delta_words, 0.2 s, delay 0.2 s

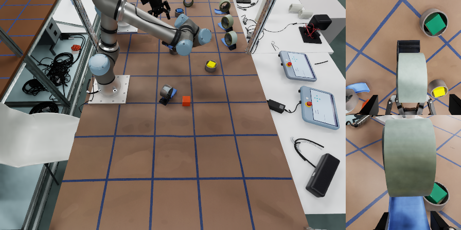R 16 814 1009, -47 67 58, 72 -9 68, 54. L -62 691 1072, 34 91 -24, 73 -9 68, 88. Camera 989, -1 86 50, 100 1 0

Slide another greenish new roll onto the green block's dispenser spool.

R right 12 down 2 near 1 cw 1 close 40 L right 1 up 2 tipaway 0 close 1
